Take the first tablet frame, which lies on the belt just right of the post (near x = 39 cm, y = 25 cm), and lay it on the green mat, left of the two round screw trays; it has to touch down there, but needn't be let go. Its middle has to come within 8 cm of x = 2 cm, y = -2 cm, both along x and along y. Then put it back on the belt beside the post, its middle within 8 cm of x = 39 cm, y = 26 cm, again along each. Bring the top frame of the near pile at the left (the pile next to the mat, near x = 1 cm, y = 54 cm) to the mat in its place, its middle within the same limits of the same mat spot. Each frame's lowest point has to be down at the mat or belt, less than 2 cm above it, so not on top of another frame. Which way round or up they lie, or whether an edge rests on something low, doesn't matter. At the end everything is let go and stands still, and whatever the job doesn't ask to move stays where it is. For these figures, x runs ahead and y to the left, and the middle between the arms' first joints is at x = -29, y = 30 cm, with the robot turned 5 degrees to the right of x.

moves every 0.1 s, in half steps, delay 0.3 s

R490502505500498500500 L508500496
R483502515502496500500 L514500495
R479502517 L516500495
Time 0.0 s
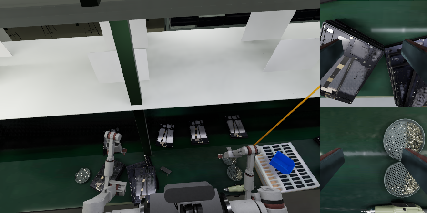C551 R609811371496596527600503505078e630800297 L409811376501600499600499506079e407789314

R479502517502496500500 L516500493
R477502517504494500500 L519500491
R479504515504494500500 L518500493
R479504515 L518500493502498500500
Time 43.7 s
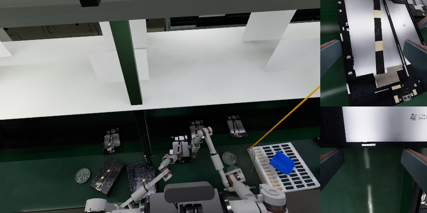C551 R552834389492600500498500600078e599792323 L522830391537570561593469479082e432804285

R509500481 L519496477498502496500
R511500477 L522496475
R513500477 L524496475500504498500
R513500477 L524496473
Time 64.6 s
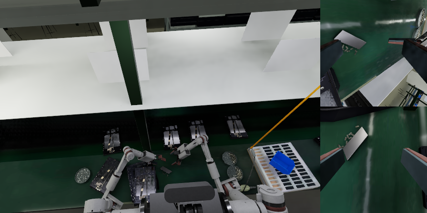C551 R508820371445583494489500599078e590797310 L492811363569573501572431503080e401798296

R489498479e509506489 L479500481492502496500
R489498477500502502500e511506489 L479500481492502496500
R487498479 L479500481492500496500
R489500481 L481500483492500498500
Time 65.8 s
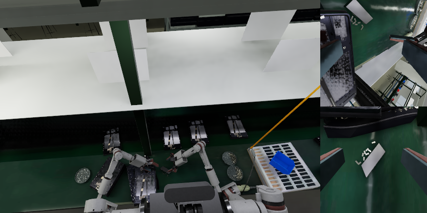C551 R500817358441581494489499599078e589800302 L480810350575565486566426514080e392797289

R489500483 L481502487
R489498481498500502500 L479500485496500500500
R487498479e509504491 L477500483
R487500479500502502500e512504493 L477500483496500500500
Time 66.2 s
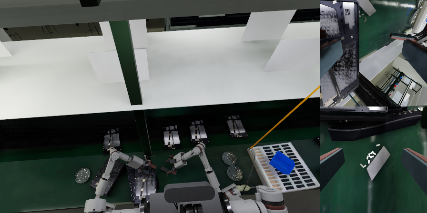C551 R499818354440580495490499600078e590801299 L475810347576562482565426517080e390797286

R489500479 L477500481
R489500479500500502500 L477500483496500500500e495502484
R487500479 L477500483e497502486
R489500481 L481500487498500500500
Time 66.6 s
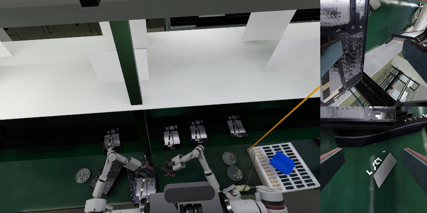C551 R495817350439579494490500600078e590801297 L471810343576562481565426519080e387797283

R489498481500500502500 L481500485496500500500
R487500481 L479500485
R487500479500502502500e510504493 L477500485496500502500
R487498477e512504495 L477500483
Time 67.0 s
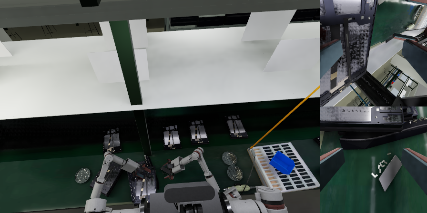C551 R493817346438578495491499600078e590802295 L466810340576561479565427521080e385797280

R489502479500500502500 L477500483496500500500
R487500481 L477500485
R489500479 L477500485496500502500
R489500481 L479500485
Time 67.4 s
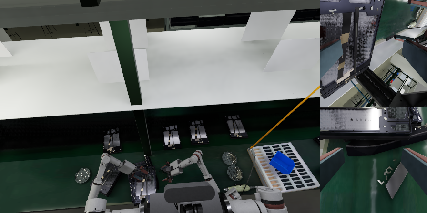C551 R490816341436577495491499600078e590803292 L462810336576561477565427523080e382796278

R489500483500500502500 L483500487498500500500
R491500485e510502499 L483500489496500500500
R493500486e512502503 L483500489
R495500490500500500500 L485500491
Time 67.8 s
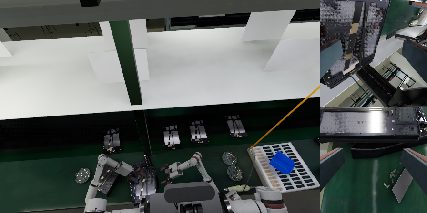C551 R488816338436577495492499600078e590803290 L457810333576560475565428525080e379795275

R493500490 L487500491498500500500
R493500490 L488500493
R495500490500500502500 L490500493
R494500492 L490500493498500500500
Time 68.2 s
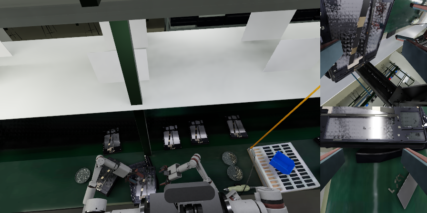C551 R486816335435576495491499600078e591803289 L454810331576560474565429526080e377794273

R496502494e510502505 L490500493
R496500494e512502507 L492500496
R498500496 L492502496498500500500e506504494
R496500496 L494500496e506504496
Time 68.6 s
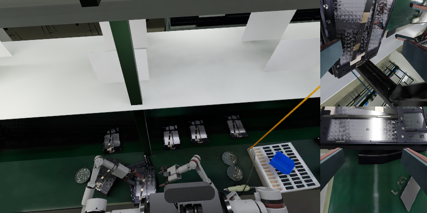C551 R485816332434575495492500600078e591804287 L452809329576559473565429527080e376794271

R496500496 L496500498
R496500496500502502500 L494500496
R498500498 L496500496
R498502496e510500507 L496500498
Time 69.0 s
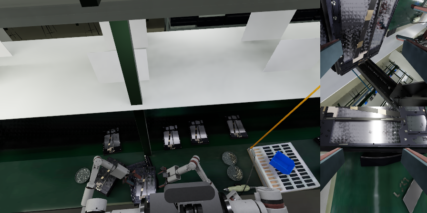C551 R484816331434575495491499600078e592804288 L450810328576559473565429528080e376794271

R498502496e509500511 L496500498498500502500
R500502498 L496500498
R498500498 L496500498
R498500498 L494500498
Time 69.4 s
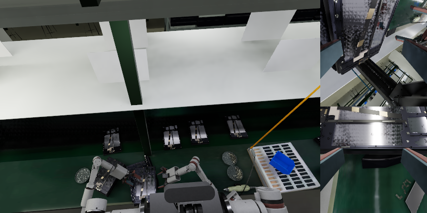C551 R483816330434575495492500600078e592804287 L450810327576559473565429528080e376794270

R498500498 L496500498
R498500496 L496500498
R498500496 L496500496
R498500498 L494500496
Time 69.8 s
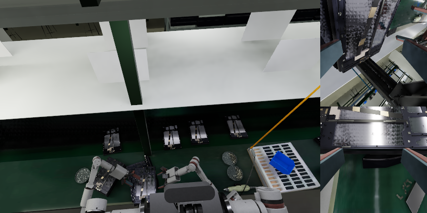C551 R483816330434575495492499600078e593804288 L449810327576559472565430529080e376794270

R498500498 L496500498
Re510500507
Re509500509
hold
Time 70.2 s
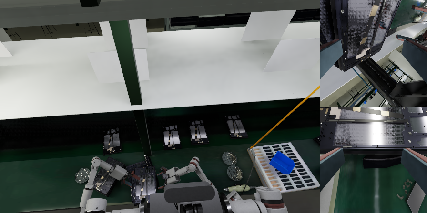C551 R483816329434575496492499600078e593804288 L448810326576559472565430529080e375794269

hold
hold
hold
R500504500 L500502500
